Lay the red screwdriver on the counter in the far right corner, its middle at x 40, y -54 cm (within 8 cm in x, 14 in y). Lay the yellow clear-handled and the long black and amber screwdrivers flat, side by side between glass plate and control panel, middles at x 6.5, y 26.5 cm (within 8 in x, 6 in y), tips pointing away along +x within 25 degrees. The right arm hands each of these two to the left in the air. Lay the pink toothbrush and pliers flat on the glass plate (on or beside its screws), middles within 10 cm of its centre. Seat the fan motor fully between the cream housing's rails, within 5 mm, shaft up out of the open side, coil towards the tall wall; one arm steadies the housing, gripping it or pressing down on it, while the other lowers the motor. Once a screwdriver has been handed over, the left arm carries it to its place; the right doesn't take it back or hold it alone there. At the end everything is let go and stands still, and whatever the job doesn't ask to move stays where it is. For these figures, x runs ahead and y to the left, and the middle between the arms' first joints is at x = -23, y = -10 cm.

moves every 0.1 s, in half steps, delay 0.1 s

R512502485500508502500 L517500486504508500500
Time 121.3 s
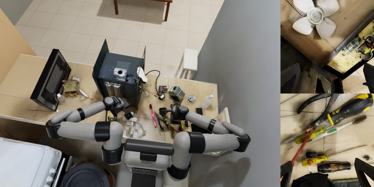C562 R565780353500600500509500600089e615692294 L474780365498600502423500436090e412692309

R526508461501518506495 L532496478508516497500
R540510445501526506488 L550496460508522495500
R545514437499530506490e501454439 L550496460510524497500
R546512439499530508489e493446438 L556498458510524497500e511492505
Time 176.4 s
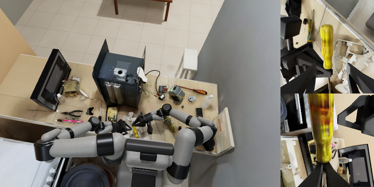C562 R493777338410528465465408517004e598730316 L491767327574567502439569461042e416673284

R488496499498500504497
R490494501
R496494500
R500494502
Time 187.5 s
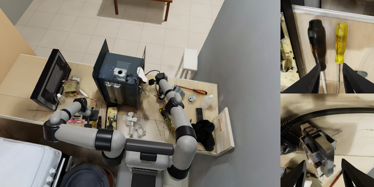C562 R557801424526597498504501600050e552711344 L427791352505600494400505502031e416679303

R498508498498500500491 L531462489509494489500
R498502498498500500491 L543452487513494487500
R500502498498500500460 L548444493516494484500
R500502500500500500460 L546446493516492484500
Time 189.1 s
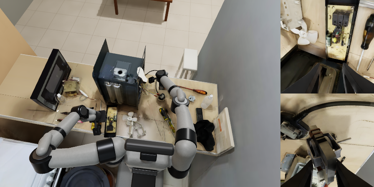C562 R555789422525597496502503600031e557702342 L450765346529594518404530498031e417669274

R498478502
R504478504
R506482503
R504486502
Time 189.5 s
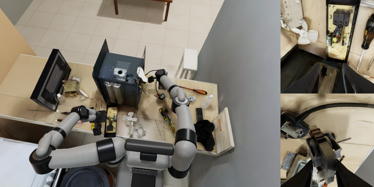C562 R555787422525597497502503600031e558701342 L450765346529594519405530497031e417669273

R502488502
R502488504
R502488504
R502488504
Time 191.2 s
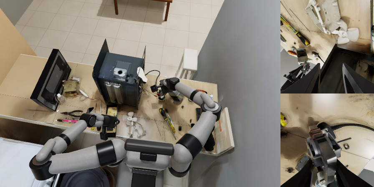C562 R552777400494599508469490594031e591685324 L475760339556579524419545538031e418671269

R502486441509474527490 L571492484516528484500
R500490442509474527490 L572494482517526486500
R502494441509474527490 L572496480515526486500
R500496442509472527490 L574500480513526487500
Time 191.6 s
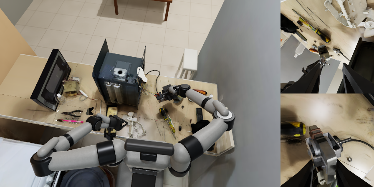C562 R551774388473596510454478586031e601682314 L489758337568570524432546557031e417671274

R499500438509472527490 L572502482513526487500
R493500438509474529490e534514458 L574504480511524487500
R489500439507474529490e530516463 L574504480511524489500
R488496441507472529490 L574506480511524489500
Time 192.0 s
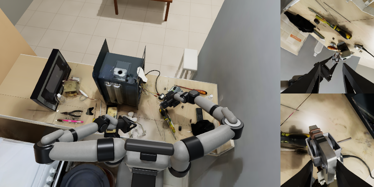C562 R550774375455589508443464574031e607683305 L503757334578560518447546572031e417673285

R483494439509472529490 L574504480511524489500
R478490442509472529490 L572506480511524489500
R475490440507472529490 L570504482513524489500
R471488441507472529490 L551504488509518491500
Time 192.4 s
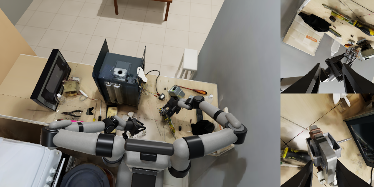C562 R547773363439579502437450559031e610685302 L518757330585552510464543583031e417676298

R472486443507472529490 L530504495506510495500
R467486441507472531490 L512506499
R465486441507472531490 L506502501
R465484441505474530490
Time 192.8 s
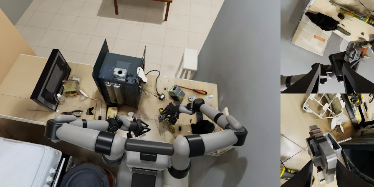C562 R542771352426567493437435542031e611689301 L521757329586550508468542585031e418679304

R468484449505476526490
R476486460502482522490
R478488468502486518490
R481488470502488516490
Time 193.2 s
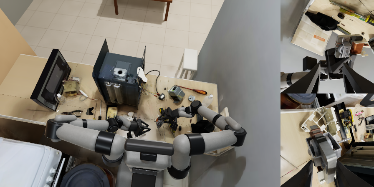C562 R538770345420559485440427532031e612691301 L522757329586550508468542585031e418679305

R483488472500488516490
R485490477500490514490
R486490481499492512490
R486488483499494512490
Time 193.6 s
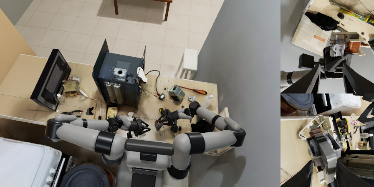C562 R536770340418554480443422527031e613694301 L522757329586550508468542585031e418679305

R488488485499494510490
R490490485499494510490e507520493
R490490485499494510490e509522493
R492496481497494508490
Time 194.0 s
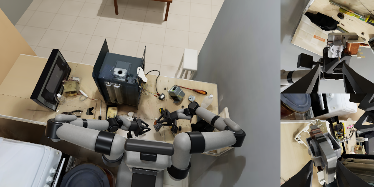C562 R535768340416550479446419523031e613696300 L522758329586550508468542585031e418679305

R494498481496494504490
R495494490
R495492492
R495494494
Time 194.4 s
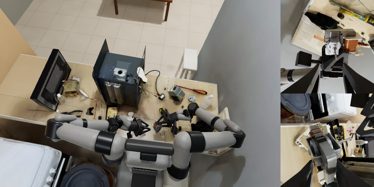C562 R535769337417550477445419523031e614697300 L522758329586550508468542585031e418679305

R495494494
R497494494
R497494494
R498496498
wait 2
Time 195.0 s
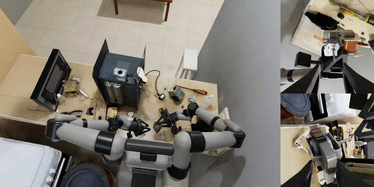C562 R534768337416549476446419523031e614697300 L522758329586550508468542585031e418679305

hold
hold
L515506506498502498500
L530514515497502494500
L535520510495502494500
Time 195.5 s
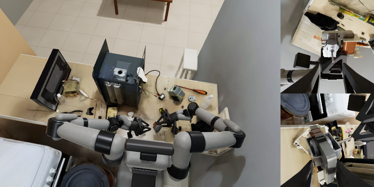C562 R534768337416549476446419523031e614697300 L524759332587549507470542586031e419681309

L532520501
L528516499
L522512500
L518510498
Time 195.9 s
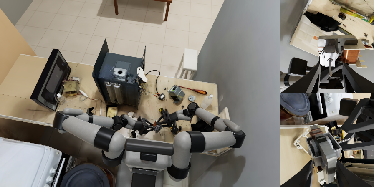C562 R534768337416549476446419523031e614697300 L530763332587548505471543585031e421686317

L514508500
L512506501
L510506501
L510502501
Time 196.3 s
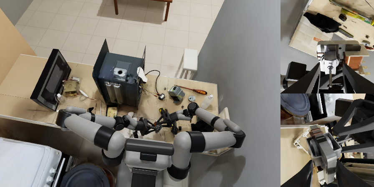C562 R534768337416549476446419523031e614697300 L532765332587548505471543585031e423688320

L510502501
L510504501
L508504501
L504500502500500498490e509496507
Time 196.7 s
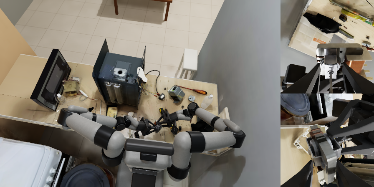C562 R534768337416549476446419523031e614697300 L534765331587548505471544585031e423690321

L500498502500500498490e507492505
L498498500500500498495
hold
hold
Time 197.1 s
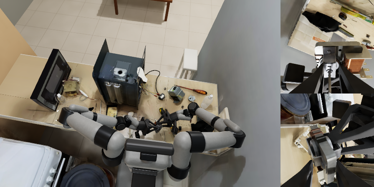C562 R535768337416549476446419523031e614697300 L534765333588547506471543585021e424689322

hold
L500498498498500500480
L500498500498500500480
L500500502500498500486
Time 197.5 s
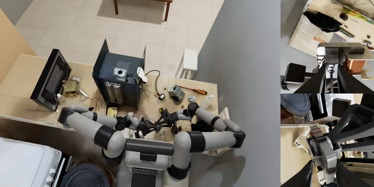C562 R535768337416549476446419523031e614697300 L534765332588547505471544585015e424689322

L500500502500498500486
L500500500500500500486
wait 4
R498500498500500500522
R498500498500500500522
R498498500500500500520
R506506503
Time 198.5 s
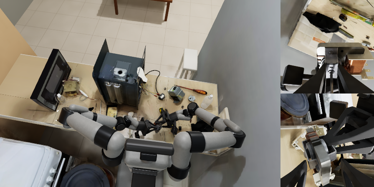C562 R534767337416548476447418523051e614697300 L533766332588548506470544585015e424689322

R506506503
R504506502
R504504502
R521494506
R538484512
R540478516
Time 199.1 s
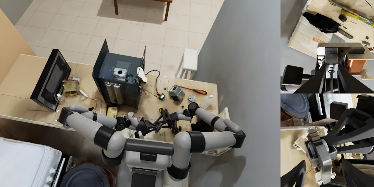C562 R535767336416547475447418524051e614697300 L533766332588548506471544585015e424689322

R536480516
R522482520495496492490e497498508 L492508499495492509490
R515484531488492485490e485494532 L484516500492484515490
R478492535482488482481 L474524499488480523490
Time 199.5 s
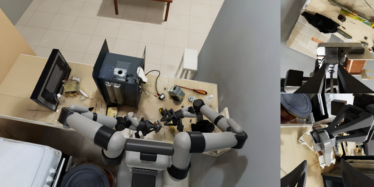C562 R543763341419551472442423527041e612694303 L533767332585551509465545582015e424689321

R445506528480484478486 L468532499487476528490
R428512524479482476481 L470528501487476528490
R430508526481482478488 L470528499485476528490
R432514523484486480488 L472526499487474528490
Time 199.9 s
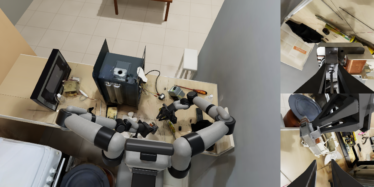C562 R532766346430556455429438533014e601692317 L527773331571569516442544569015e423687319

R431518518486488481494 L474524501489474527490
R433524511486492483500 L476522501489474525490
R433528511488496483500 L478520500489472525490
R434532503490498485495 L484516502491472525490
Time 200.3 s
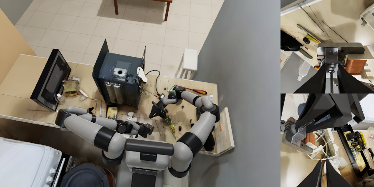C562 R519770349439558446421450536005e588693328 L521778332552583523421535551015e423687319

R436534499491500489495e470528523 L490512503494472523490
R437534497491504491500e476532519 L494510503494472523490
R437536495491506491500 L494510501494472523490e526510535
R439534493491502493500 L496508504496474521490e530510539
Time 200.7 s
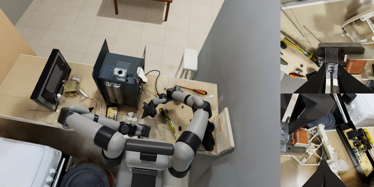C562 R506776349442559444419458540000e581697333 L518781333530591528407522530015e425689323

R447532494491502493500 L498506504498478520490
R461526496493502493500 L498506500498484516490
R469520495495502494500 L504502500499486512490
R474518497495502494500 L500502502497484512490
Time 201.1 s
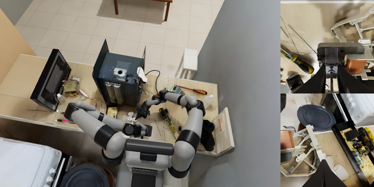C562 R497780349443559443418462542000e576701336 L516782333514594530402509516015e430691329

R477518496496502496500 L502502502497486510490
R482514498 L504502504501488508490e529500523
R490510497498502496500 L502502500501494506490e524492518
R496506498 L496504504500488514490
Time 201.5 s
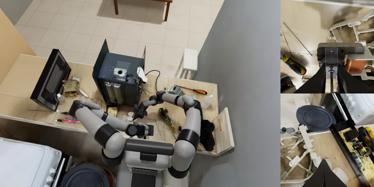C562 R494782349443559442418464544000e573703337 L517782333506595530400504507015e435694334

L491506509498474522490
R500504498 L501504510501472524490
R500504498 L503506506501472524490e573512544
L502506504499472524490e581500541
